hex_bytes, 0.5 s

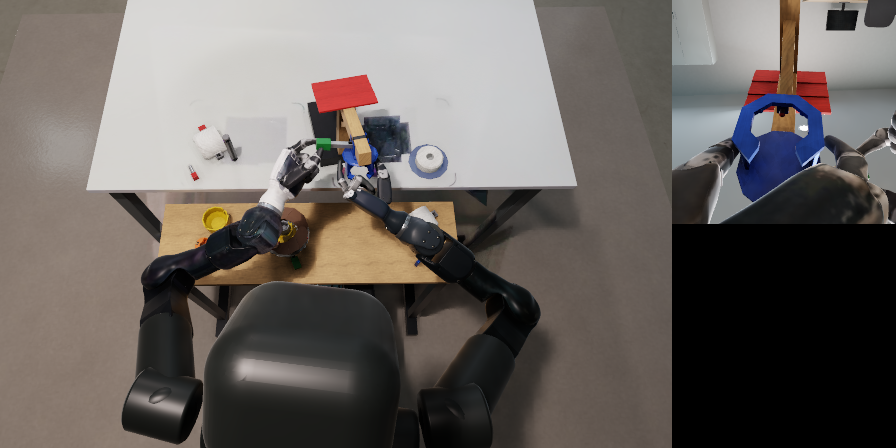R 51 832 478, -13 -21 97, -99 1 -13, 64, tips 0 75 171, 6 153 175, -6 102 117, -26 105 118, -44 107 116. L -26 781 486, 80 -49 35, -20 33 92, 17, tips -6 85 180, -5 127 183, 9 98 122, 27 101 123, 45 104 119. Camera 1085, 0 93 37, 100 0 0

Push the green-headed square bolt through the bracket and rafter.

8007E18128008008003F680080080080080080080080080080080080080080080081F7F382D7F47D4810FFF800800800800800800800800800800800800800800800
